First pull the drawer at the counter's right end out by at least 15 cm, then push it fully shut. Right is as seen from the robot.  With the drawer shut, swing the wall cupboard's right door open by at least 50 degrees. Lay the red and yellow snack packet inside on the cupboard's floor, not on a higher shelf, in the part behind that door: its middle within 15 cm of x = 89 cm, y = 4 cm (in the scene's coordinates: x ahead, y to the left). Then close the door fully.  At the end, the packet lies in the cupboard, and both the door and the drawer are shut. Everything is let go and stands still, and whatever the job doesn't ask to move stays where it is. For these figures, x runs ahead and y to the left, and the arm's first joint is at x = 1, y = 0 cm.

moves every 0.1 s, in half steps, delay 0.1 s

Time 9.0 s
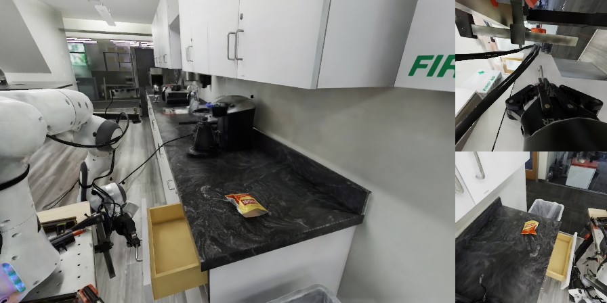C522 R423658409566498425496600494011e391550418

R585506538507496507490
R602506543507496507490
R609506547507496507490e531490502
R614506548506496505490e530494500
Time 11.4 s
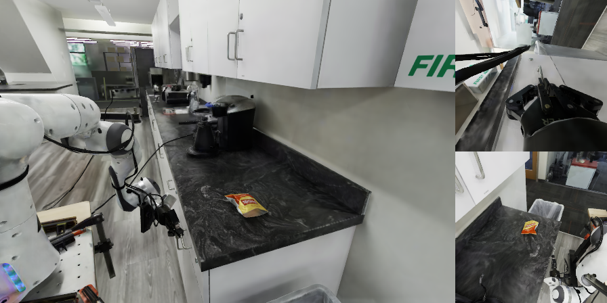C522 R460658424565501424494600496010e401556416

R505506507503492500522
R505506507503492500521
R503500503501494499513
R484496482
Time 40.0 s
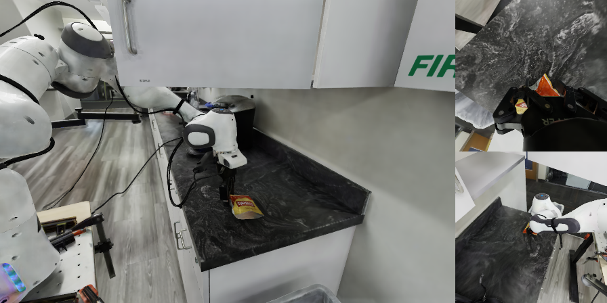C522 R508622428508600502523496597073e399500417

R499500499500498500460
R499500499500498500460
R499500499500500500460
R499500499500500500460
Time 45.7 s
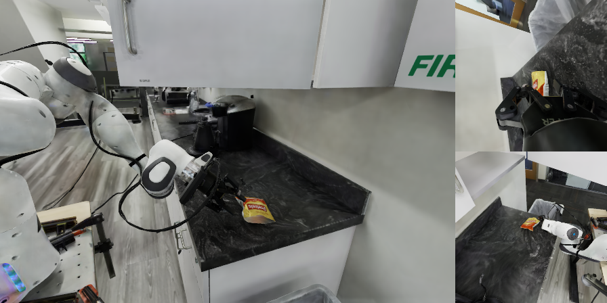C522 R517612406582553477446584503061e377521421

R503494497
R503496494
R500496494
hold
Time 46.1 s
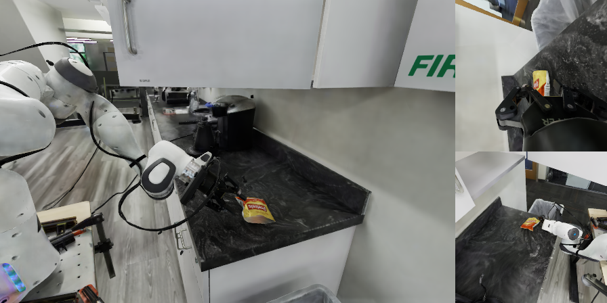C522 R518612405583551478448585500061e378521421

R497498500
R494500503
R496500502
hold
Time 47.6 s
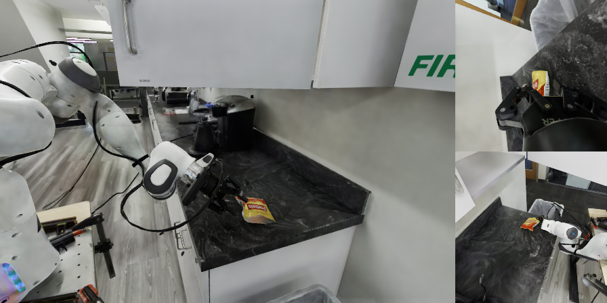C522 R520614406582552478446584500060e382521421

R544528514494496497500
R542520514494496497500
R540516513494496497500
R540514513494496497500
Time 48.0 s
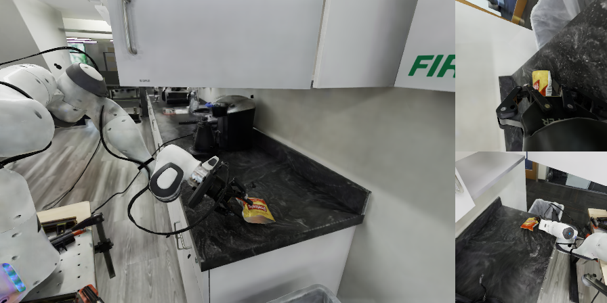C522 R524616406582552478447584500057e385524422

R533512511494496497500
R527508512496496499500
R522506512496496499500
R517504511496496499500
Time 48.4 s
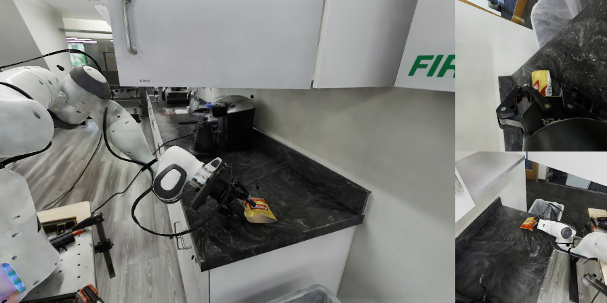C522 R526617406582552478446584500057e387526422

R516504512494496497500
R515504511494496497500
R514502508
R510502504
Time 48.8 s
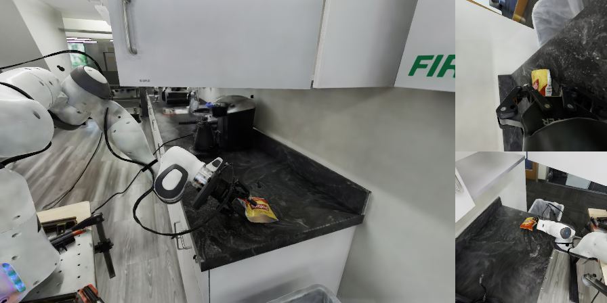C522 R527617408583551479447585497057e387527422

R506504500
hold
hold
R496498502
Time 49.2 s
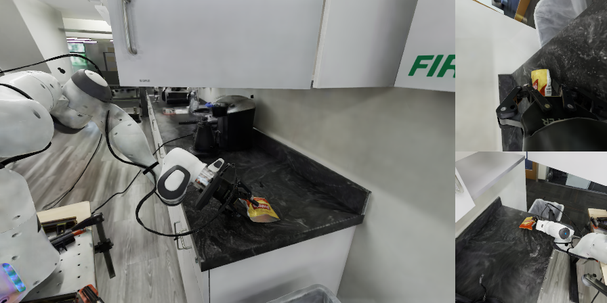C522 R529618407584551478447585496057e387529422

R493496502
R494496500
R496498499
R497498494
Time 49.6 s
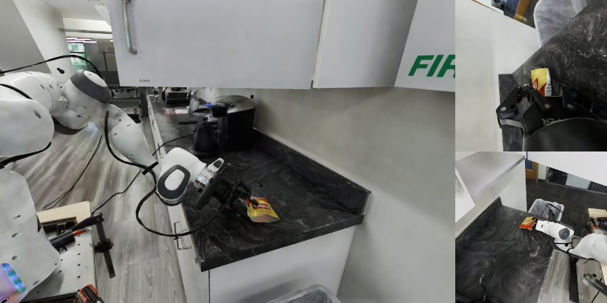C522 R528618408584551479448585497057e387529422

R497498494
R497498494
R497498494500500500460
R498498496501500501460
R499500499501500501460
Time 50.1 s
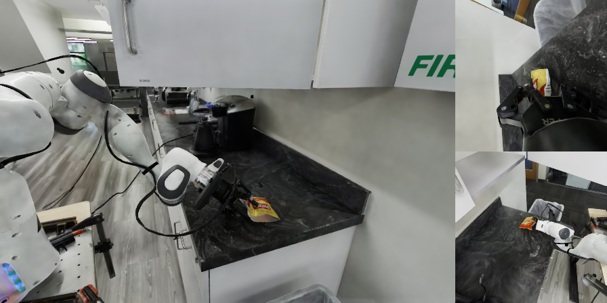C522 R528618407583551478448585497045e387529422

R499500501501500501460
R499500504501500501464
R497500503501500501471
R496506504501500501482
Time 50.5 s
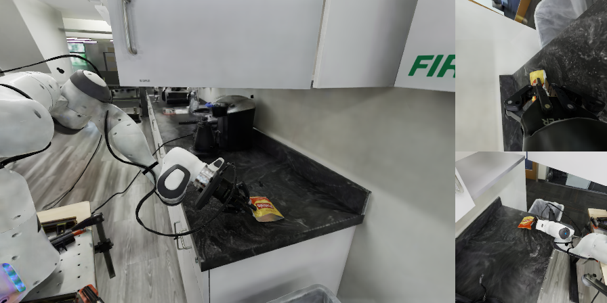C522 R529617407584550478448585497007e387529422

R496508502501500501492
R492488503
R489466503
R486444503
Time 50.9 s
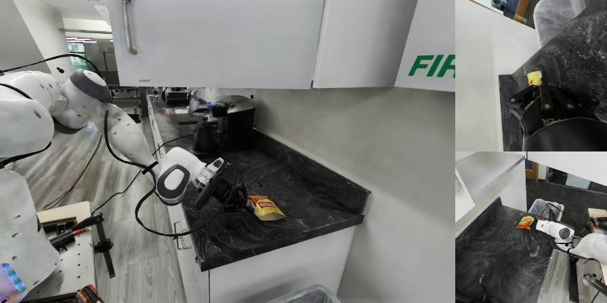C522 R528617408583551478447585498000e386528422

R483430503
R486440501
R489460498
R494478495
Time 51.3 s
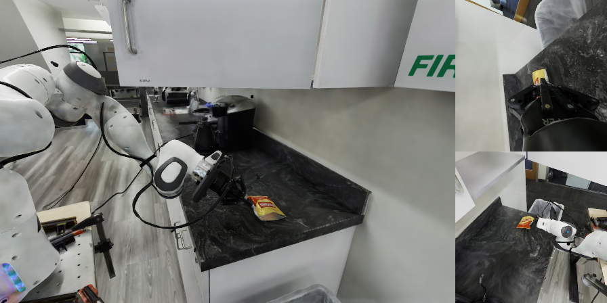C522 R526610409583551479448585500000e384523422

R498486493493498502500
R503488494493498502500
R504488496494498500500
R503488497
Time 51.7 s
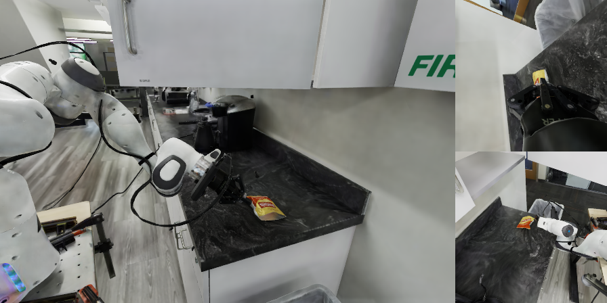C522 R525609408583551479447585499000e384521421

R501492499
R500496500
hold
hold
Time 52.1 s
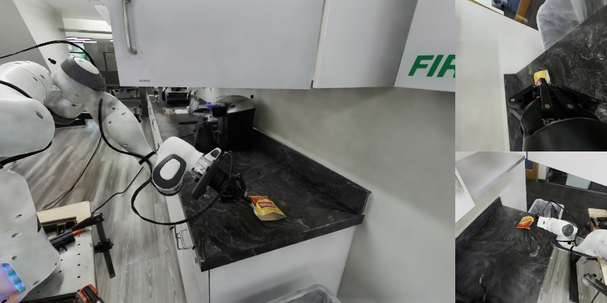C522 R526608408583551479447585497000e384520421

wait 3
R506498497503504500500e503500500
R517496491510512501500e511500500
R535494480521526503500e526500502
R554496477534538504500e543500501
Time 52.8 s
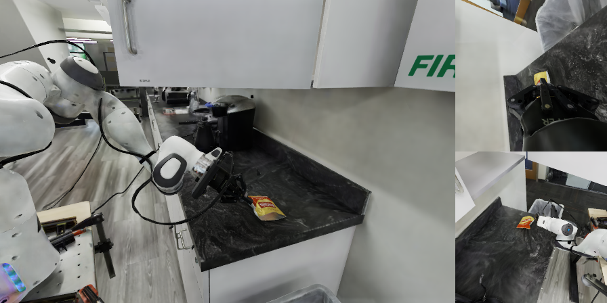C522 R527608405582552475447584503000e385520421

R573500480548548507500e561500502
R587508485563556509500e581500501
R598516498573562513500e596502499
R601520520581562515500e603502495
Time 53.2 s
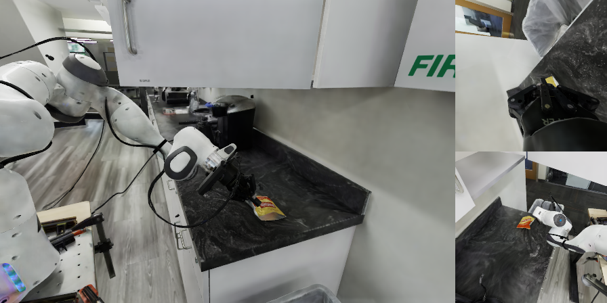C522 R535607401570564469447576538000e391519421

R602518546587558518500e606504492
R599514573588550519500e604506488
R596506594587542521500e599508485
R590498608583534520500e593510482
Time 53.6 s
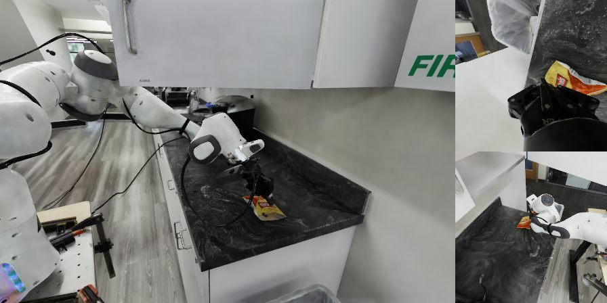C522 R546607408554583485455543578000e403517420

R582490612573526518500e584512483
R572486605561520516500e574516482
R560486585549514512500e560518485
R546494559533512509500e546520488
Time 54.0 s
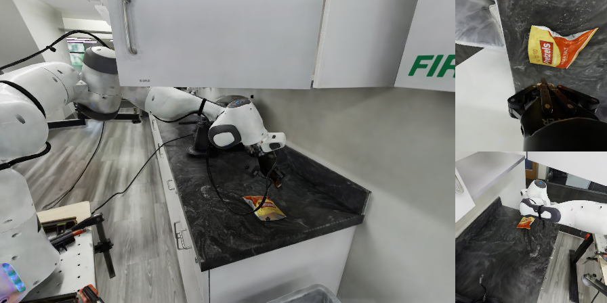C522 R555602424545589511460509591000e412515418

R535506530519510504500e534522493
R527514512509508503500
R523518502504508501500
R521518498503508500500
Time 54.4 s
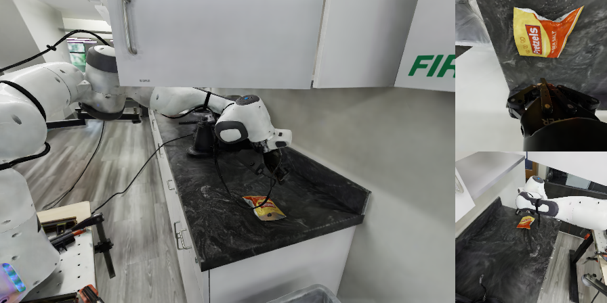C522 R556601429543589518460501592000e415515417

R521518495501508499500
R522518493501508499500
R520518494500508500500
R517516494
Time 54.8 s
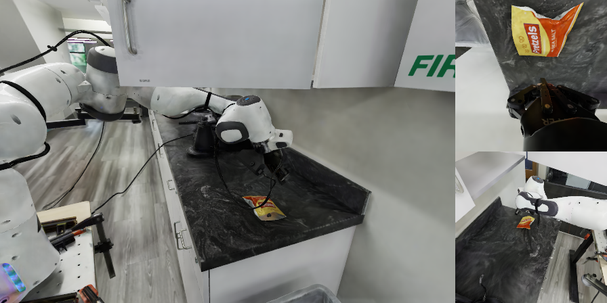C522 R558601429543589518463500593000e416516417

R510512498
R504506501
hold
R497496503
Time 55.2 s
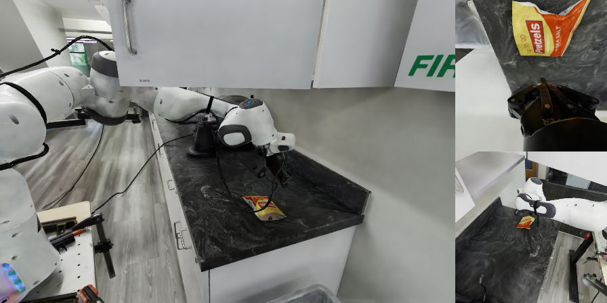C522 R559604428543589516464500593000e417518417

R499494501
R499494499
R499494499
R499494499
R499494499
R499494499
R499494499
R497516500501500499522
R497538500499500499522
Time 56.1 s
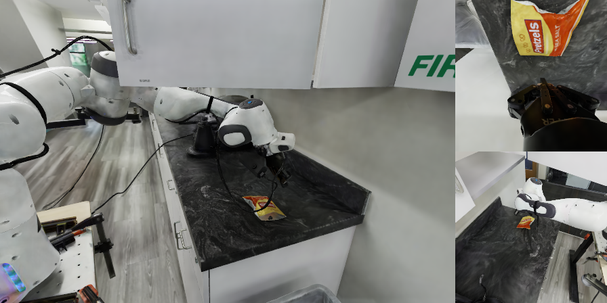C522 R559603429543589517464500593002e417519417

R497560500499498499540
R499576499499498499533
R504582498499498499540
R510584498497496497537
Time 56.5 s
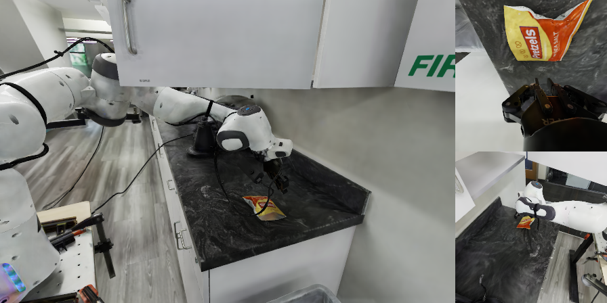C522 R557611429542589517466498594037e418521417

R513580498496496496532e528538490
R513574498496494496523e529534489
R501558496496494496515
R490540490497494497506
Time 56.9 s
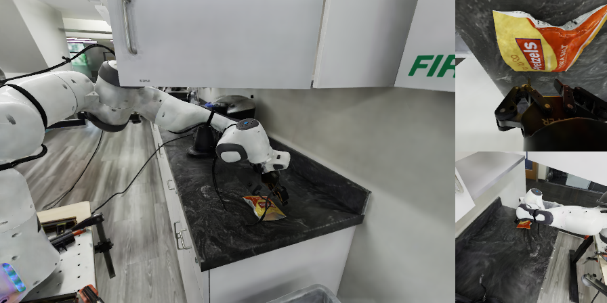C522 R557621429543589516466499594069e419524416

R472524483497500500500
R457516473496506504500
R436512460493516510500
R418508454491524516500e451462515
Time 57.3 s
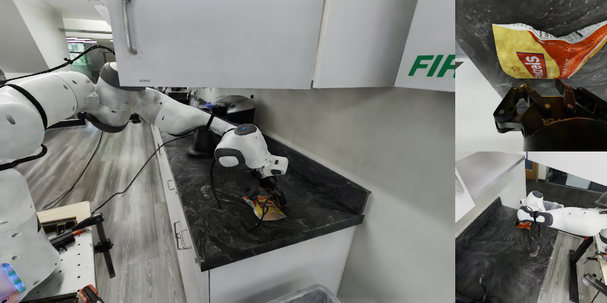C522 R554624426542590515468499595069e418524417

R398504451491530522500e443452515
R386502452492534526500
R379502454494534527500
R372504455495534528500
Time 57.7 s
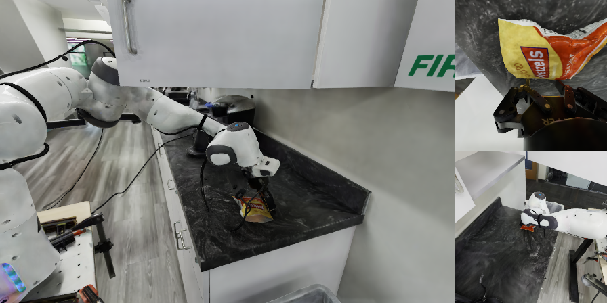C522 R542625421536593506484500599069e411520419

R370502455497536530500
R370502458498536528500
R371500462498536526500
R373496467499534524500
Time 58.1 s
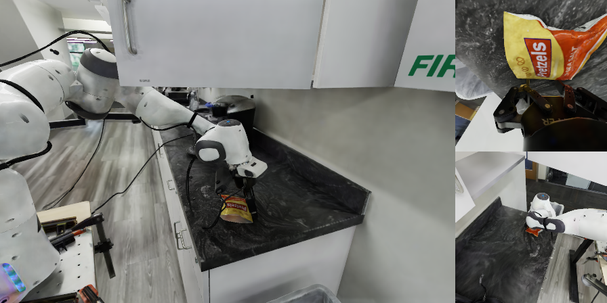C522 R527626417526597501502499600069e403515420

R380496471498532523500
R386494473498530523500
R397494476498528520500
R406492478498526517500
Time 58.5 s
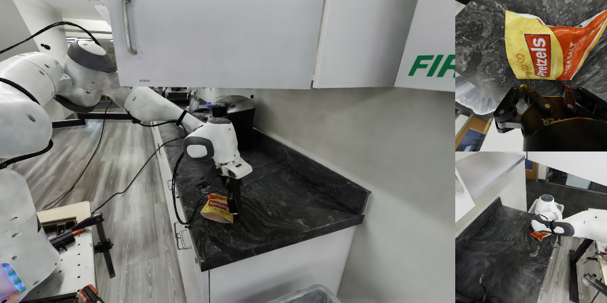C522 R513626416518598498517498598069e396510420

R413494479498522517500
R414494481499522516500
R436494481498516514500
R453492481498510511500
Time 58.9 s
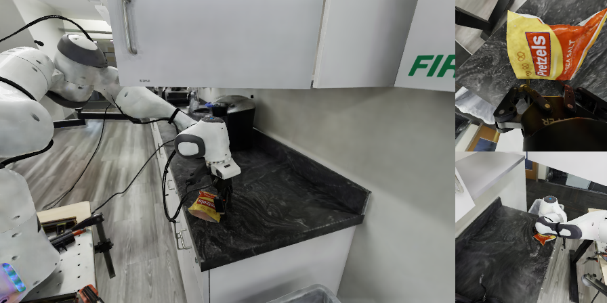C522 R504626416514599498528498596069e391507419

R468492481497506509500
R475492480496502507500
R478494480496502507500
R479496481496502507500
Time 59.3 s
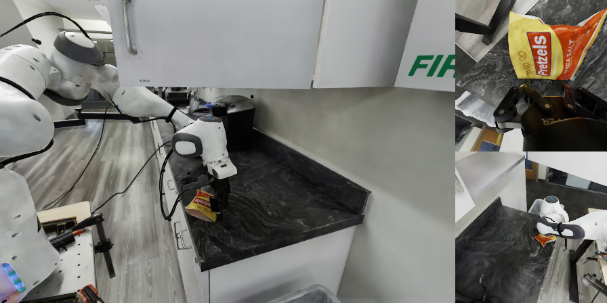C522 R502626415512599498529498596069e390505419

R481496485497502506500
R487496491
R493498496
hold
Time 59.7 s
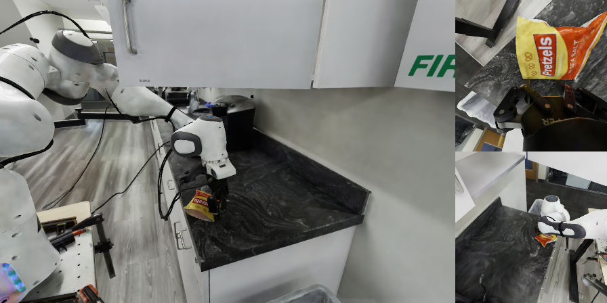C522 R500625413510599497530500595069e389505419

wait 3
R490500505
R476500508
R464500513
R457500514
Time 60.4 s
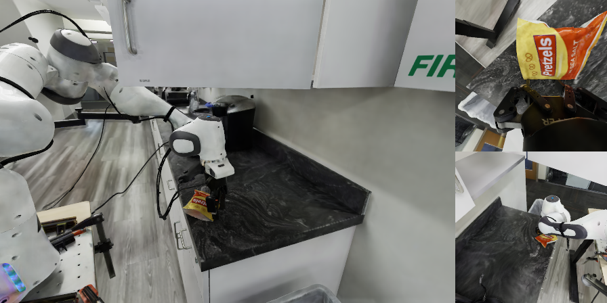C522 R498625414509600497530500595069e387504419

R454500514
R457500514
R465498511
R472498510
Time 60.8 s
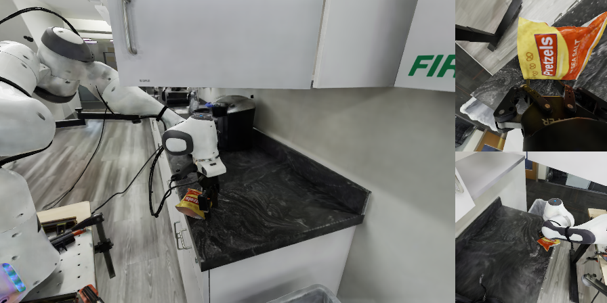C522 R490626417508600496530501596069e382503418

R480498506
R485498505
R494498503
hold
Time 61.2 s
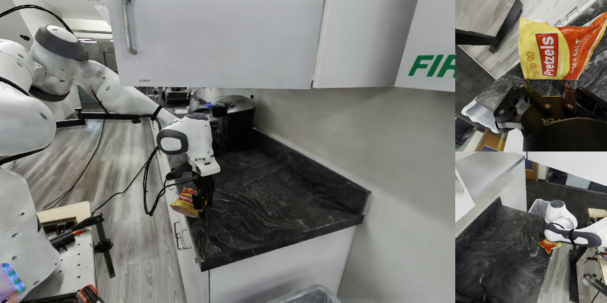C522 R486626417507600496530502596069e379502417

R507464501500498494500
R513432498498496493500
R498410482491488492500
R479402467485482489500
